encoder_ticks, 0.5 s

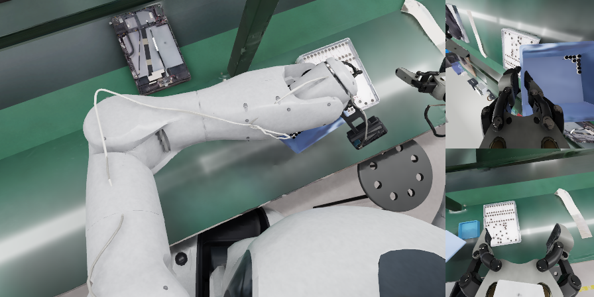R joints -86 -73 114 -118 -57 -24 66, 457 -349 215, 80 20 -57, 25 -97 0, 121. L joints 24 -78 -12 -96 89 -53 -34, 370 -147 191, 22 -55 -81, -47 67 -58, 5. Camera 149 200 854, 16 -11 -98, -2 -99 11
1065,1213,3342,703,1395,1770,2798,121,2316,1158,1908,952,3061,1440,1667,5

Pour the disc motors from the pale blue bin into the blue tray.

1065,1213,3342,703,1395,1770,2798,121,2167,1229,2145,953,3506,1732,1989,0
